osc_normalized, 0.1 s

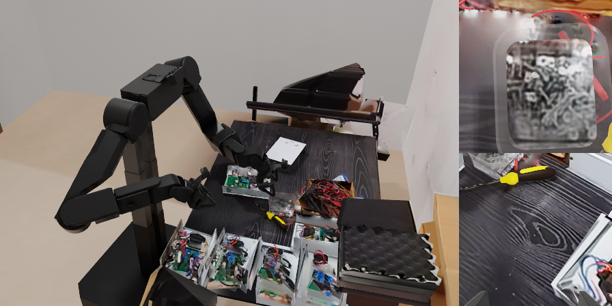R 417 -184 238, 55 56 -62, 71 -70 0, 49. L 563 140 103, 48 10 -87, 19 -98 0, 99. Base. Camera 933 -1241 1244, -32 76 -56, 92 38 0

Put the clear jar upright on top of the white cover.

[0.000, 0.000, 0.000, 0.000, 0.000, 0.000, -0.01, 0.022, -0.023, 0.011, 0.008, -0.002, -0.009, -1.00, 0.000, 0.000, 0.000]
